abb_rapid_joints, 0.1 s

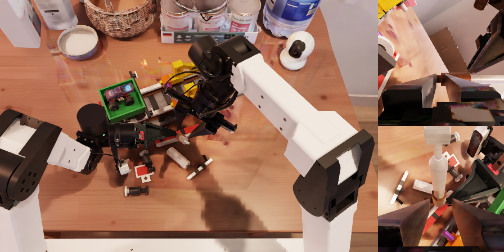R joints 31 121 114 -80 -27 53, 303 -7 153, -23 41 -88, 37 87 31, 29. L joints -21 117 40 71 66 125, 321 27 105, 10 -99 -6, -47 -10 88, 12. Camera 3 -4 784, 45 -2 -90, 2 -100 3
T_ROB_R: MoveAbsJ [31.3,121.4,113.6,-80.1,-26.8,53.0], vmax, fine, tool0;
T_ROB_R: g_MoveTo 28.7;
T_ROB_L: MoveAbsJ [-20.5,117.1,39.6,70.7,65.5,124.9], vmax, fine, tool0;
T_ROB_L: g_MoveTo 11.9;

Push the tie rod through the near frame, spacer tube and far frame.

T_ROB_R: MoveAbsJ [30.8,121.8,115.5,-82.2,-26.7,52.4], vmax, fine, tool0;
T_ROB_R: g_MoveTo 27.8;
T_ROB_L: g_MoveTo 0.0;
